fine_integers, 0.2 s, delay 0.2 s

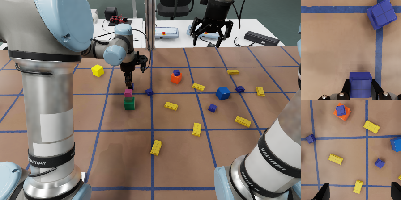R 497 -215 311, -4 9 -100, -2 -100 -9, 88. L 586 116 31, 1 0 -100, -100 -1 -1, 31. Camera -138 6 668, 69 0 -72, -1 -100 -1
49699,-21518,31131,-30499,222,600,8806,58633,11607,3101,-22289,22073,-43,3145

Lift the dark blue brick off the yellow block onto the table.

49700,-21517,31134,-30498,221,599,8804,58507,11465,1693,-22265,22087,-39,0
